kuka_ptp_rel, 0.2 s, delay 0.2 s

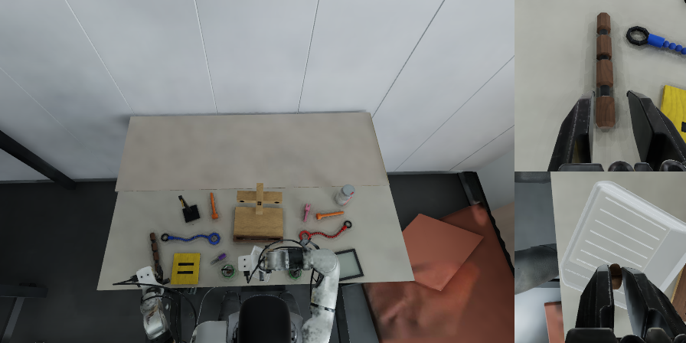R joints -103 -33 79 -17 83 74 9, 207 0 77, 2 14 -99, 99 9 3, 9. L joints 22 34 49 -21 -44 49 -10, 195 389 52, 77 28 -57, 35 -94 1, 22. Camera 78 22 1104, 44 1 -90, 3 -100 1

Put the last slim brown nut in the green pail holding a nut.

R: PTP_REL {A1 5.01, A2 -3.71, A3 -2.72, A4 -4.25, A5 0.72, A6 -5.44, A7 -4.35}
R: GRIP(3.1)
L: GRIP(22.1)
